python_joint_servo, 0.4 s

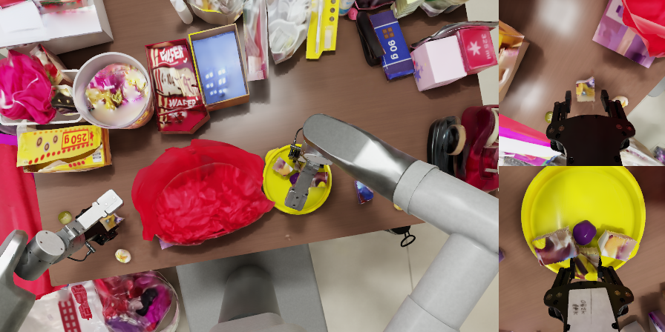R joints 98 42 -128 -91 3 -18 57, 384 -219 37, -11 6 -99, 50 86 0, 33. L joints -100 78 122 -115 -51 49 -31, 339 281 81, 14 -22 -97, -85 -52 -1, 50. Camera 358 -74 1175, 4 -1 -100, -20 -98 0
right.servo_j([1.703, 0.741, -2.232, -1.586, 0.058, -0.307, 0.996])
right.gripper.move(0.033)
left.servo_j([-1.746, 1.362, 2.137, -2.014, -0.884, 0.850, -0.534])
left.gripper.move(0.050)

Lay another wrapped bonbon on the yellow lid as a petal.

right.servo_j([1.678, 0.741, -2.216, -1.572, 0.048, -0.307, 0.996])
right.gripper.move(0.048)
left.gripper.move(0.051)
